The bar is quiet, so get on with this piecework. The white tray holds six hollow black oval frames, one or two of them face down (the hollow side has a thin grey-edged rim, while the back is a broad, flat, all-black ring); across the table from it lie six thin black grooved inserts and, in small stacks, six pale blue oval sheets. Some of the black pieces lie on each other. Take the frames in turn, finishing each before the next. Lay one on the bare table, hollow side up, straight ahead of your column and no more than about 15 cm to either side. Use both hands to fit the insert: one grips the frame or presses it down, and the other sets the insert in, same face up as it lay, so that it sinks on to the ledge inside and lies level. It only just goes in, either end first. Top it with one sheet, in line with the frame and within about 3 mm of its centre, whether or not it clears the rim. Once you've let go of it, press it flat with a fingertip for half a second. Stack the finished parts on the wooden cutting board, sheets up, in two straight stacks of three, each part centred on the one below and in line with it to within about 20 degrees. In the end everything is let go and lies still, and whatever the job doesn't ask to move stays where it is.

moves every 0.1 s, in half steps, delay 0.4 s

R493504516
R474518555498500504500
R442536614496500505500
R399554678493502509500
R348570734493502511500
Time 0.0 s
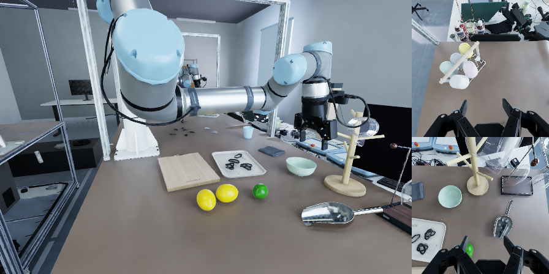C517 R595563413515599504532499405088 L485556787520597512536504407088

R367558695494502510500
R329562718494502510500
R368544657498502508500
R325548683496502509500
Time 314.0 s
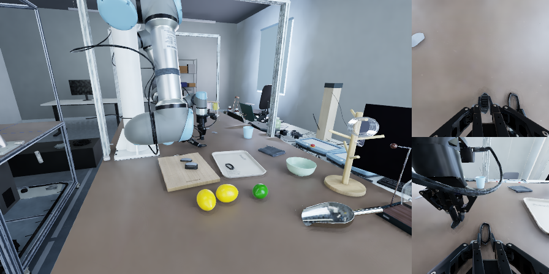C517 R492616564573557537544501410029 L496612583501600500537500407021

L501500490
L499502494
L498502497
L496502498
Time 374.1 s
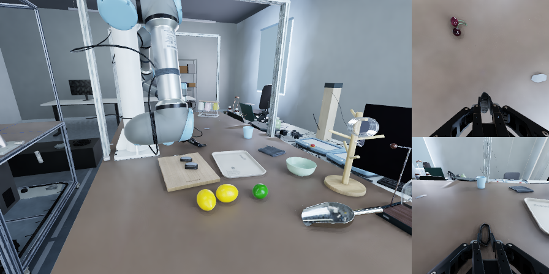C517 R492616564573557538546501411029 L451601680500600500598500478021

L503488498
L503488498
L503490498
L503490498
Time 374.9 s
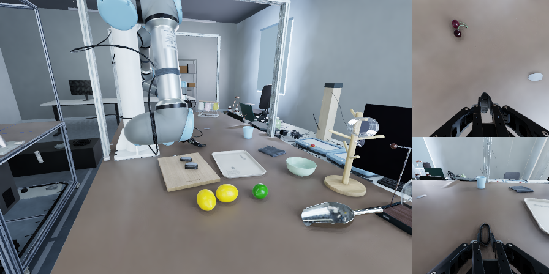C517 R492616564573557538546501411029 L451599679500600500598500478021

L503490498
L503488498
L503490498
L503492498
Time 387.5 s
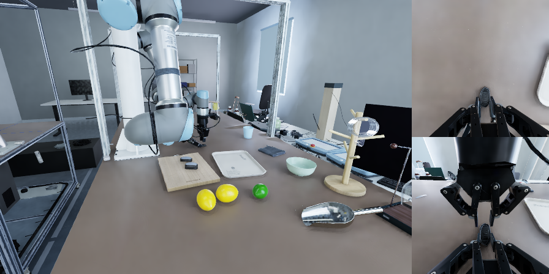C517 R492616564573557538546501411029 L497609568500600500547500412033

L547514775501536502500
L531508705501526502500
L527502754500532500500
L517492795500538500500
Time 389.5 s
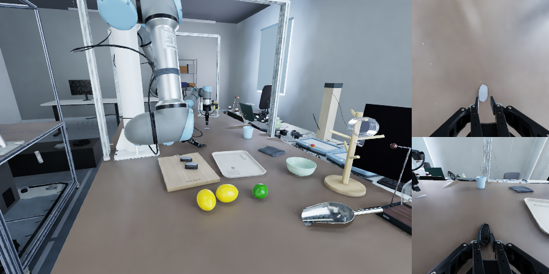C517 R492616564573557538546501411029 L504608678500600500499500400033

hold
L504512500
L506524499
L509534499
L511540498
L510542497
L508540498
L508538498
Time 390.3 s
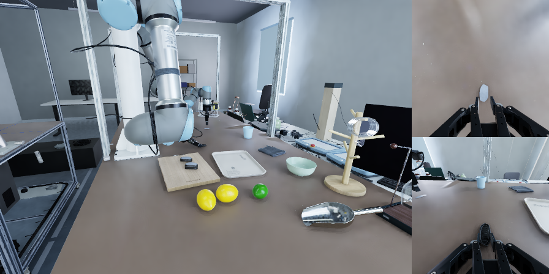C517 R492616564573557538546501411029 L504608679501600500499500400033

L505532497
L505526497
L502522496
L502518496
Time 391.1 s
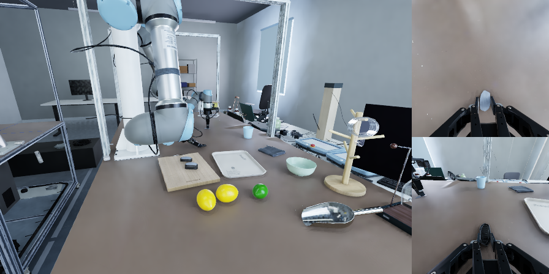C517 R492616564573557538546501411029 L506616679501600500499500400033

L499504498501500502466
L499502498500500500466
hold
L497500499500500500475
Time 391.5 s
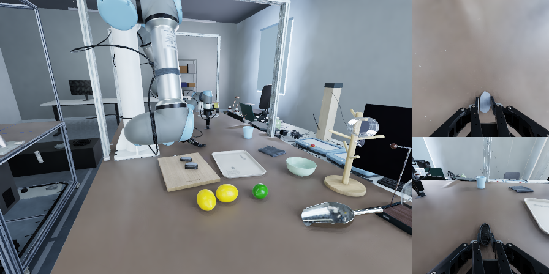C517 R492616564573557538546501411029 L506617679501600500499500400033

L497500499500500500475
L497488499500500500475
L497476499
L497464499
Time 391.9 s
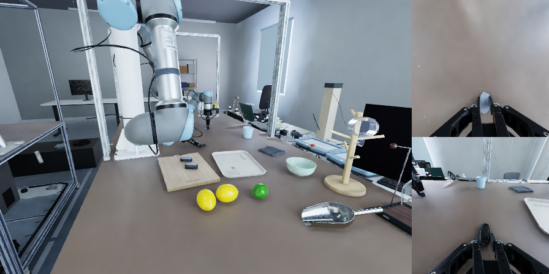C517 R492616564573557538546501411029 L506617679500600500499500400025

L500454500
L501460502
L501470502
L500480504
L500488504
L500492504
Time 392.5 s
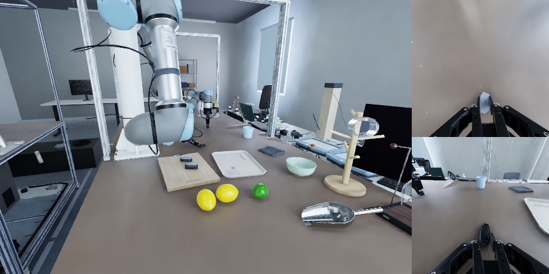C517 R492616564573557538546501411029 L506614678500600500499500400025

L500494504
L501496502
L501498502
hold
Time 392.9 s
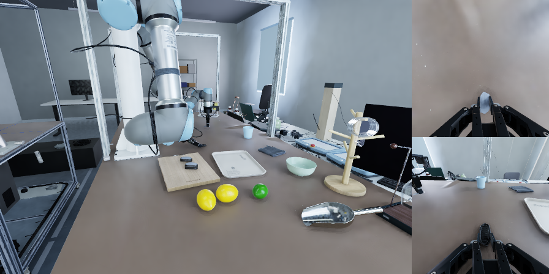C517 R492616564573557538546501411029 L506612678500600500499500400025

hold
hold
L502504487
L507508449501492502490
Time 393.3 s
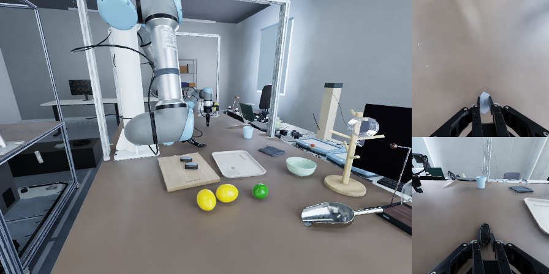C517 R492616564573557538546501411029 L506611678500600500499500400025

L516514393501484502490
L519520324501476502490
L519524258503466501490
L513520295503472501490
L505516253503466501490
L493510218502462499490
L491506268500468500490
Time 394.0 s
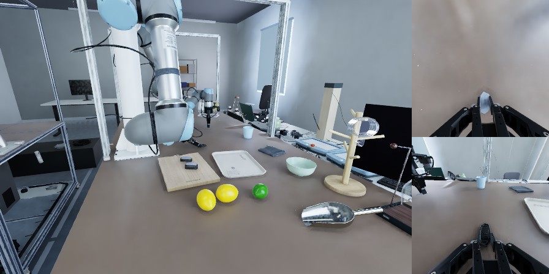C517 R492616564573557538546501411029 L507612668500600500504500400025

L479500233500464500490
L463492215499462498490
L467492271500470500490
L456484257497468499490
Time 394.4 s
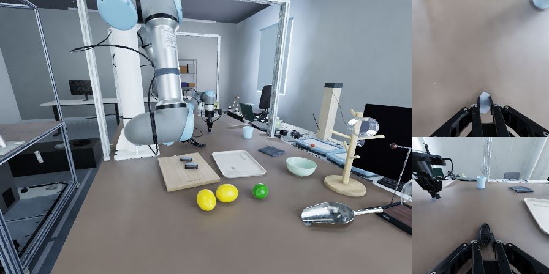C517 R492616564573557538546501411029 L509614639500600502518502402025

L449478265497468499490
L447474281497470499490
L453476319497474499490
L466482376500482500490
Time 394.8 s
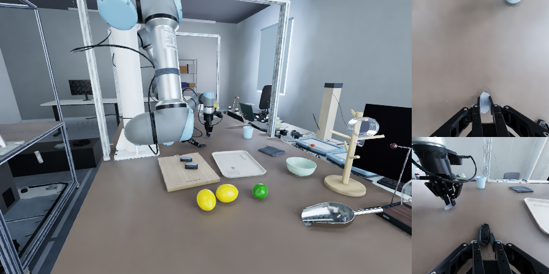C517 R492616564573557538546501411029 L506614608500600501533501405025

L478490424500490500490
L487494459
L492498479
L495500487
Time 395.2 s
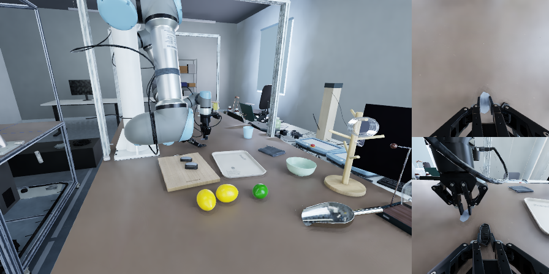C517 R492616564573557538546501411029 L501611583500600500544500410025

L497500490
L497500495
hold
hold
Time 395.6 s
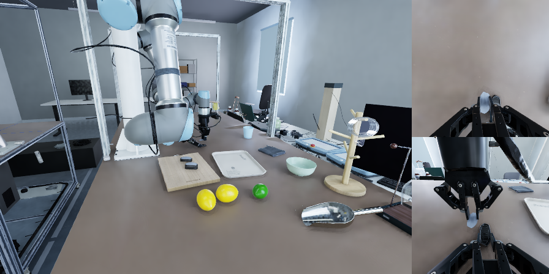C517 R492616564573557538546501411029 L499610576500600500547500412025

hold
hold
hold
L498504489
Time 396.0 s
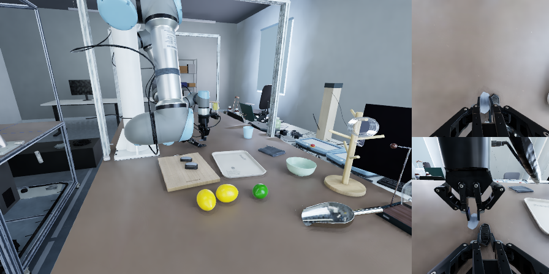C517 R492616564573557538546501411029 L498610576500600500547500412025

L498508478
L495510468
L495512461
L495512461
L495512464
L496512465
L495512468
L492510475
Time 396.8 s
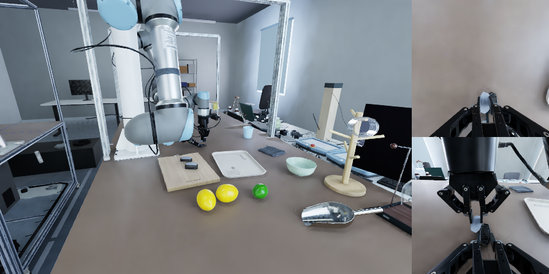C517 R492616564573557538546501411029 L498611572500600500547500412025

L492514479
L493516483
L494514485
L498514492
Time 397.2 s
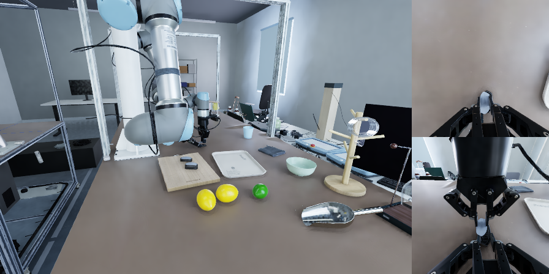C517 R492616564573557538546501411029 L498612568501600500547500412025

L500514496
L501512497
L501510497
L499508498
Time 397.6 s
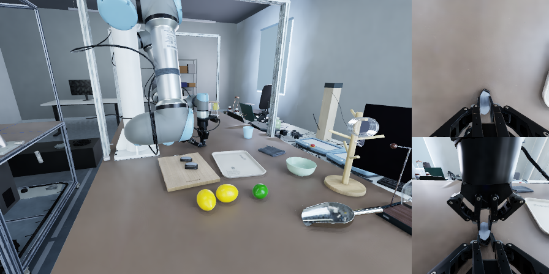C517 R492616564573557538546501411029 L497614566500600500547500412025

L499504498
hold
hold
L500502500500498500514
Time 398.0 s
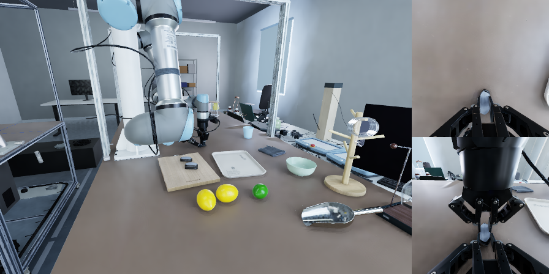C517 R492616564573557538546501411029 L497615566500600500547500412025

L500502500500498500509
L500502500500498500509
L500502500500500500509
L500496500
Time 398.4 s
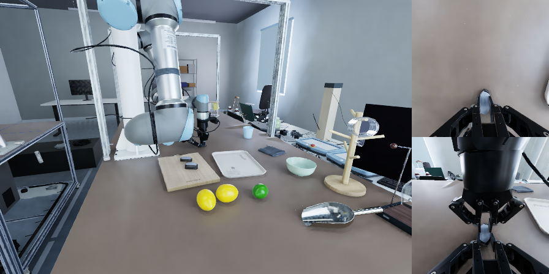C517 R492616564573557538546501411029 L497615566500600500547500412025

L502492499
L502490499500500500466
L500490500500500500466
L502490499500500500466
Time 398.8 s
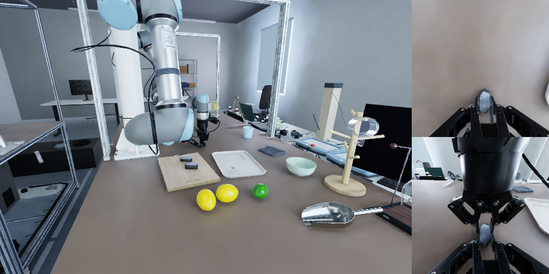C517 R492616564573557538546501411029 L497616566500600500547500412033

L503492501
L503496501500500500480
L503498498500498500494
L503500498
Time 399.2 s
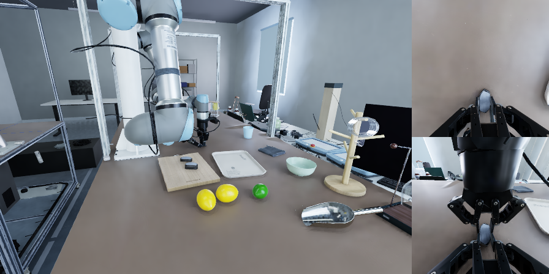C517 R492616564573557538546501411029 L497615566500600500547500412020

L505502497
L503504498
L502504499
L500506500
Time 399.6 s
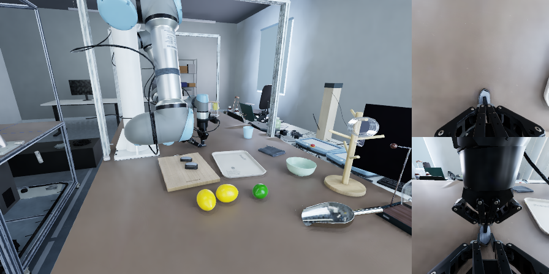C517 R492616564573557538546501411029 L497615566500600500548500412000

L499506503
L499506503
L498506504
L496508505
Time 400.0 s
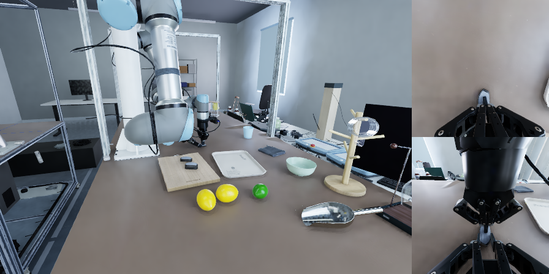C517 R492616564573557538546501411029 L497615565500600501548500412000

L494508506
L494508506
L496506505
L496506505
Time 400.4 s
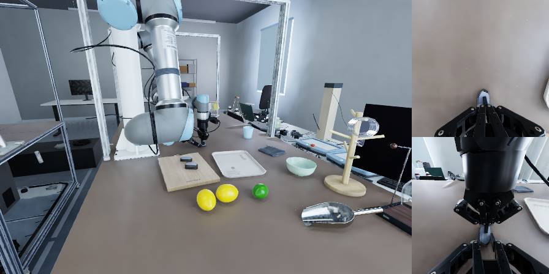C517 R492616564573557538546501411029 L497615565500600500548500412000

L496504505
L496504505
L496504505
L498504504
L498504504
L498504504
L498504504
L498504504
L498504504
L498504504
L498504504
L498504504
L498504504
L498504504
L498504504
L498504504
L498502501
L500498500
L499486503500500500534
L499474503500500500534
L500462504500500500534
L500456504500500500533
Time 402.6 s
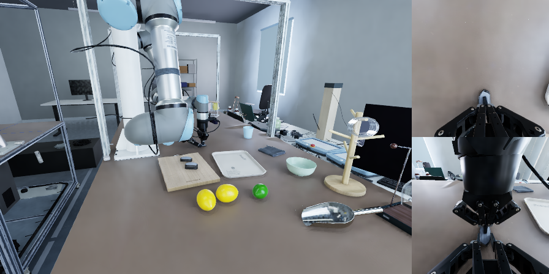C517 R492616564573557538546501411029 L497616566500600500548500412000

L502454508500500500520
L501464506500500500506
L501474506
L503484505
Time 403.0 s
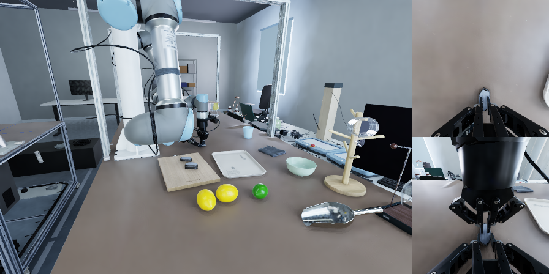C517 R492616564573557538546501411029 L496613566500600500548500412027

L503492505
L502496503
L502498503
L502498503
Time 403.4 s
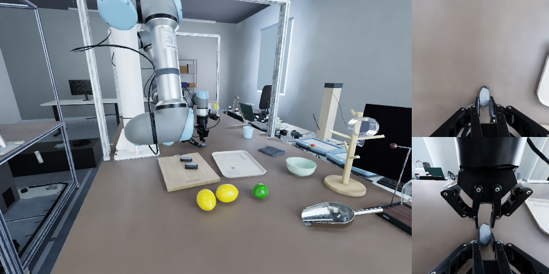C517 R492616564573557538546501411029 L496609566500600500548500412033

hold
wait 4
L501500530
L505492606500508500500
L503478710500518500500
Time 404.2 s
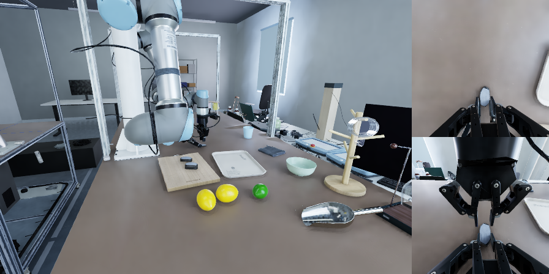C517 R492616564573557538546501411029 L497608567500600500548500412033

L492454805500526500500
L491458763500524500500
L471438792500526500500
L473450709500520500500
L461438713500520500500
L461442677500516500500
